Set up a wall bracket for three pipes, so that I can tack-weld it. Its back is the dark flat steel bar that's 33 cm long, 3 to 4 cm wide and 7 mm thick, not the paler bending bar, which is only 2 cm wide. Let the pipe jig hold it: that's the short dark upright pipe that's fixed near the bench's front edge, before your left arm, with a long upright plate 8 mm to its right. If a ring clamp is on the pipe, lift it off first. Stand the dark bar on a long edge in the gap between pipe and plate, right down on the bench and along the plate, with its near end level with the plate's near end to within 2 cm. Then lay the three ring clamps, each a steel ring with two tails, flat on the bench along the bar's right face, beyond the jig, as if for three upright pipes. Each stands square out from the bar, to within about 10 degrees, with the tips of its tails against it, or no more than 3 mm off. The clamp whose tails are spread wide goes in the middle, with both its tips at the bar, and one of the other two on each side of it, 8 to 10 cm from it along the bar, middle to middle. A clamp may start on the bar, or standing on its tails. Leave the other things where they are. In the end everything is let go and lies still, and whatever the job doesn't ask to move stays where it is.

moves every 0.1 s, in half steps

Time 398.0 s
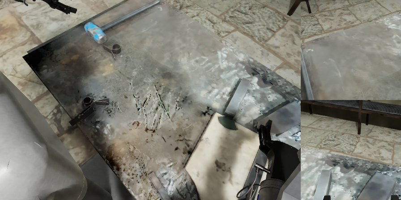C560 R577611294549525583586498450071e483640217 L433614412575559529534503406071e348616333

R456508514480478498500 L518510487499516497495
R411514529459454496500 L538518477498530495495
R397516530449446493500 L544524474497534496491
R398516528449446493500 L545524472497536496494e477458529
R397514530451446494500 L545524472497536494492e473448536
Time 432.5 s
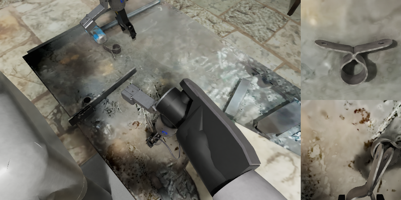C560 R501657308487599511569501572037e544575231 L475658424516598513436500577059e398565384

R391510577502462501490 L499512518
R390514576500464500490 L504502497
R390516574500464500490
R391518573500462500490
R394518572500464500490 Le507484499
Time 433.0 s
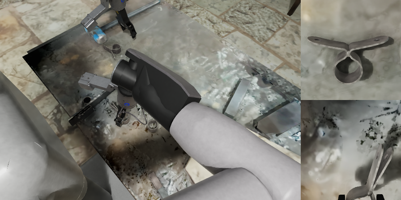C560 R474661326484598507542501591037e537578262 L475659425516598513436500576059e400566384

R429534550501476498490 Le510480499
R462550527501488498490 L498498504
R487538507
R495512502e496498507
Re498490504
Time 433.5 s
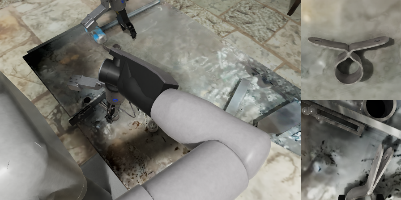C560 R466668331483598505534501594037e531580273 L475659425515598513436500577059e401564384

R504498505
R503500504
hold
hold
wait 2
R497506505500500500508
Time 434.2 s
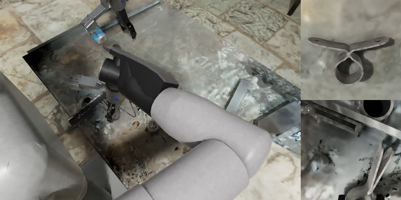C560 R467668332484599506534500594037e530579273 L475659425516598513436500577059e401564384

R492514510
R488514509
R486510508
R488506509
R489504508
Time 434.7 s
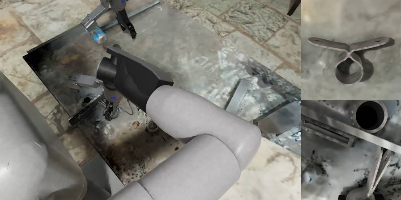C560 R464670334484599506534500594037e528581276 L475659425516598513436500577059e401564384

R491504504
R494502503
R495502502
R496500500
R496500500
R496500500
R496500500
R496500500
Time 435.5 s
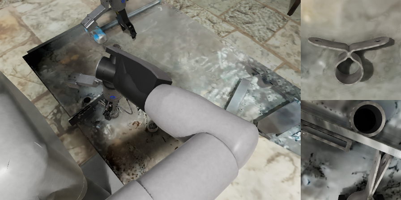C560 R464670335484599506535500594037e528581277 L475659425516598513436500577059e399564384

R496500500501498503514 L476506478500502500500
R496500500501498503514 L453512453500504500500
R508482493500500500515 L439518446
R517462486500500500507 L442518448500504500500
R517426489500500500508 L460526464
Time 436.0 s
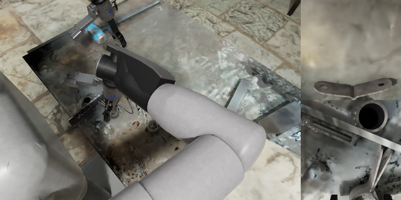C560 R465665333483598505534501594056e529578275 L465662415516598513438500578059e388564383

R514404492500500500505 L477532480
R509436500 L489540491
R507478504 L490544497
L494528499500500500460
Re500486500 L496512500500500500460
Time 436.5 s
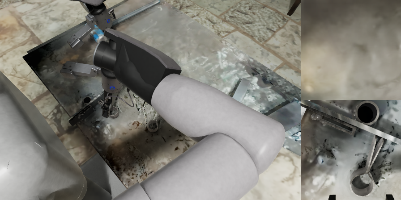C560 R466655333483598506534500594059e531572273 L463670413517598513438500579042e386566383

Re500486500 L496504503500500500460
L495502502500500500464
L495502502499498502464
L495502502499498502464
L497502501
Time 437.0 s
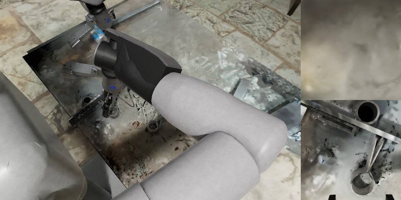C560 R466655333483598506534500594059e531570273 L463670413517598513438500578036e386566383

hold
hold
hold
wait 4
R521492487504528502500 L498462499
R543484476507554504500 L498420499
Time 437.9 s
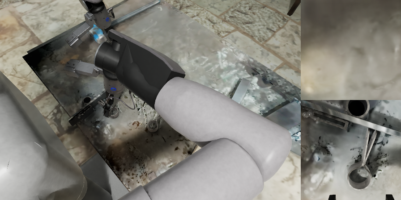C560 R470654332485598510547498588059e534572270 L461666412515598512438500578036e385565382

R549482465506562506500 L514412478502518496490
R547482464506564506500e537476429 L523432454502536496490
R568484467509572500500e535480421 L525462418499554497490
R580488459509580500500e535490407 L530476400499566497490
R585500453508586502500e533486404 L528488387498570499490
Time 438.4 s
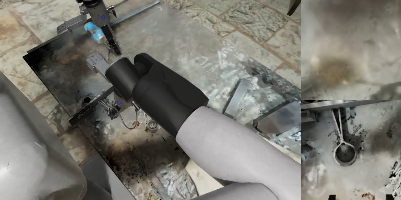C560 R479651327487596524582497557059e541574254 L466655395520598505477499597036e382562381

R590510449505590503500e528484404 L530492388498572499490
R589522446505590503500e521498409 L528498387498572499490
R575530450505576503500 L527504389498570499490
R555534457504564505500 L525510388500572500490
R551536462506562506500 L525514388500572500490
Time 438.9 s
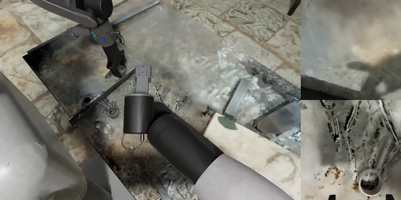C560 R498656318505594534599498490059e545575237 L473656367519598492542500591036e391558383

R525524475503534504500 L520524406500560500490
R503510486498508504500 L516532425500550500490
L506548455499528502490
L501562482499508502490
L499542497
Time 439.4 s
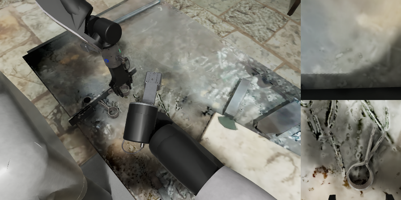C560 R500658316507594534598500481059e545577233 L476667355516598487566500575036e403559383

L497512496
hold
L503498499
L504498500
L504498500
L503498499
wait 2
L500506504498500499509
L498516508
L493514508500500500518
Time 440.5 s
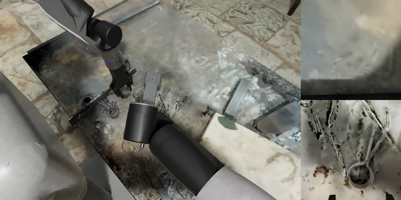C560 R500658315507594534598500481059e545577233 L476669355516598486566500575039e404560383

L495508502500500500517
L497504501500500500511
L496504500
L495502502
L495502502
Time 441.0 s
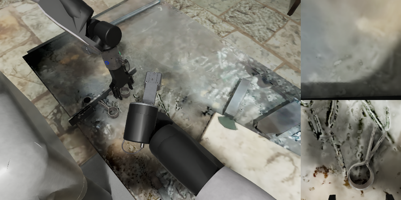C560 R500658315507594534598500481059e545577233 L476670355517598486566500575053e403560383

hold
L483500514
L467498527
L470496529e458508502
L479496521e465512501
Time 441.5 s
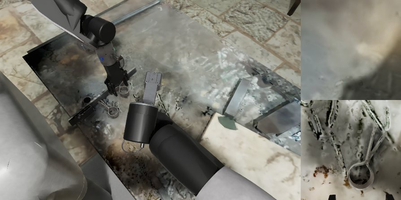C560 R500658315507594534598500481059e545577233 L471670359516598486566500575053e398560383

L492500507
L493502505
L493504505
L493504505
L493504505
L493504505
L493504505
L493504505
R508516523500504500500 L499502497
R513532546498506499500 L507502492
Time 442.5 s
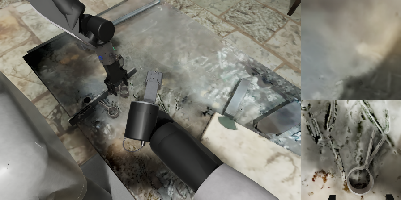C560 R500659317507594534598500480059e545577234 L471669360517597486566499575053e396561383

R511540538 L508464490
R504540518 L508422493
R501542503 L519414520502500496507
R500542500 L521426541502500496507
R498526499500502500460 L522452581
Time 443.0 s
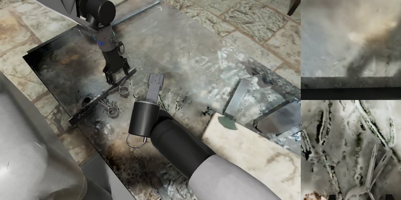C560 R502669322508594533598500478053e544582240 L472654363515598485566501575059e394555382

R498510499500502500460 L525470608
R502502501500500500460 L524480623
R502502501500500500464 L525482624
R502502501500500500464 L524482623
R502502501500500500464 L523484620
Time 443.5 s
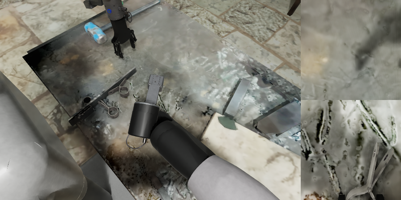C560 R501670322508594533597500478037e543583240 L478649393516598485566500575059e399552382

L523484620
L523486620
L515492572
L508498523
L505498498
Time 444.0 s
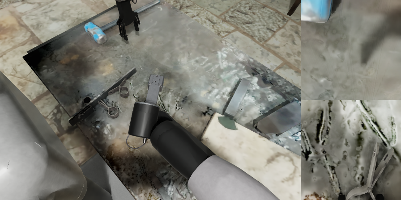C560 R501670322508594533597500478037e543583240 L480647411516598486565500576059e408555382

L506498497
L506498497
L506498497
L504498497
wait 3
R501462503500496500490
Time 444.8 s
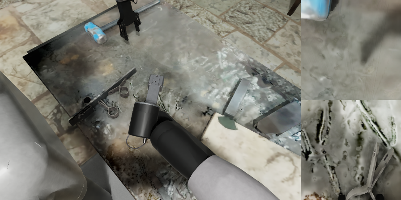C560 R501669322507594533598500478037e543582240 L481647411516598486566500575059e408554382

R501422507500492500490
R501424544504468497490
R500452571504444497490
R499474581502434496490
R499482584501430498490e490488556
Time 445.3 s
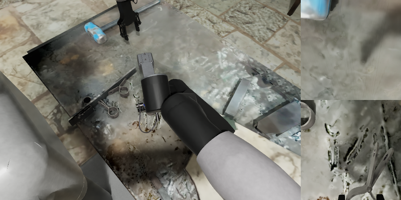C560 R499658334493594533598500521037e543575246 L481647411516598486566500575059e408554382

R495490584500428500490
R495496588500424500490
R496506594499414497490e454432616
R500512598498406495490e436442633
R505520599496400491490e417470642
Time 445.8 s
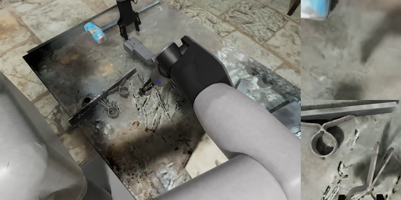C560 R496658352474593527575501567037e538568263 L481647411516598486566500575059e408554382

R506524597496402491490e399508645
R507542570498434492490e415540604
R503560540498468495490e441556561
R496544511498490499490
R496514503
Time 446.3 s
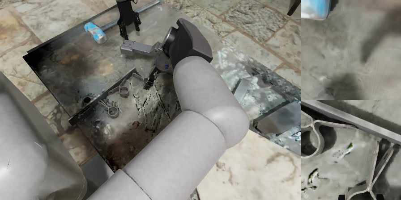C560 R496668366469594511534500594037e522574284 L481647411516598486566500575059e408554382

hold
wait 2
R497506505500500500508
R495514509501500503500
R489514508
R487510507
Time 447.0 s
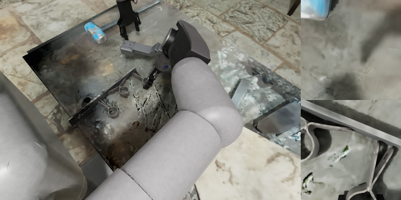C560 R495670367468594512535500594037e520576285 L481647411516598486566500575059e408554382

R486504508
R485502510
R484502507
R486500504e497512501
R487500502e498512499
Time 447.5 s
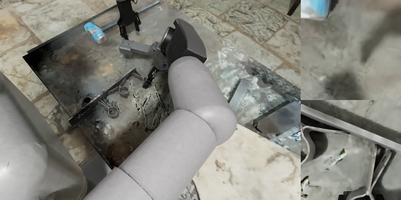C560 R495670368469594512535500594037e519577286 L481647411516598486566500575059e408554382

R487500502
R488500500
R488500500
R488500500
R488500500
R488500500501498503514
R488500500501498503514
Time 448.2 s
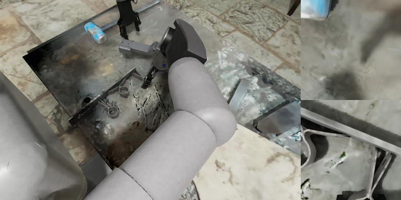C560 R494670369468594512534500594045e519578286 L481647411516598486566500575059e408554382

R496502500500500500509
hold
hold
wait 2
R506480494500500500506
R513462489500500500506
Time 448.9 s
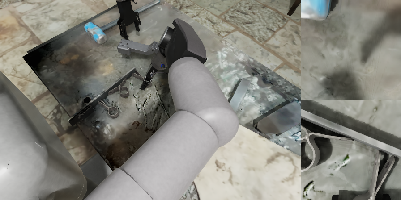C560 R493669368467594512534500594051e519577286 L481647411516598486566500575060e408554382

R519430486500500500508
R516410484501500503506
R512408466506500510500
R511418447508500514500
R513428432508502518500e568482405
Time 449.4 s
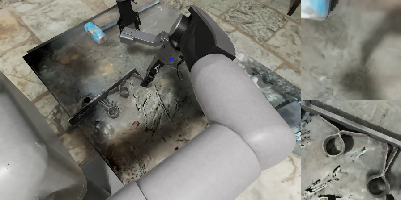C560 R495651360461591514534500594060e530567275 L481647411516598486566500575060e408554382

R509432425509502521500e563492398
R508460452504502514500
R506486485
hold
hold
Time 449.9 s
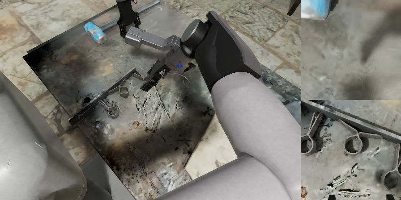C560 R496642351453587517534500594060e538566262 L481647411516598486566500575060e408554382

hold
hold
hold
hold
hold
